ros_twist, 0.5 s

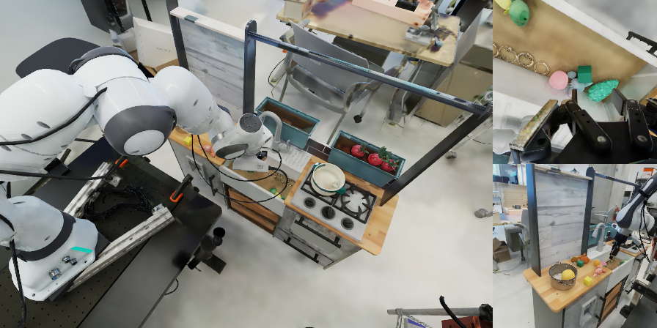R 622 -209 27, 19 10 -98, -49 87 0, 54. Camera 134 -515 926, 44 29 -85, 56 -83 0

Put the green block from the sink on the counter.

twist: {linear: {x: 0.001, y: -0.003, z: -0.008}, angular: {x: 0.00, y: 0.00, z: 0.01}}
gripper: {position: 0.054}
